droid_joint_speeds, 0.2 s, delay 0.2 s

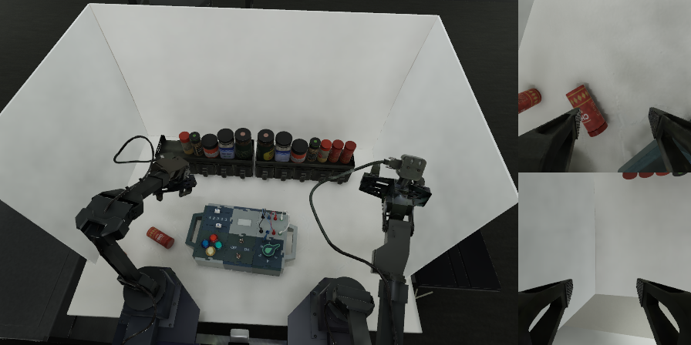R joints -10 -56 41 -10 32 8, 273 -370 462, 92 -24 -31, 25 97 0, 66. L joints -13 6 29 22 65 -53, 319 296 153, -6 36 -93, 46 -82 -35, 66. Camera -161 -48 1096, 54 3 -84, 5 -100 0

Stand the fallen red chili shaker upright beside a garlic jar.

[0.00, 0.00, 0.00, 0.00, 0.00, 0.00, 0.00, -0.30, -0.28, 0.90, 0.39, -0.59, -1.74, 0.00]
